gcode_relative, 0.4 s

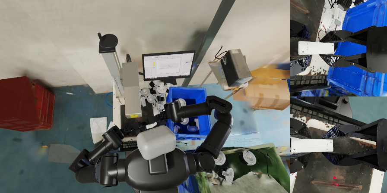R 275 -32 101, -8 36 -93, 97 23 0, 28. L 265 11 102, 19 -74 -64, -97 -24 0, 28. Camera 60 35 1281, 37 -2 -93, -9 -100 -2

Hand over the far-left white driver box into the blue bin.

T1 G91 G1 X-1.1 Y-0.1 Z-0.4 A0.0 B0.0 C0.0 S11.7
T2 G91 G1 X-2.3 Y13.5 Z3.2 A0.5 B0.0 C0.0 S59.7
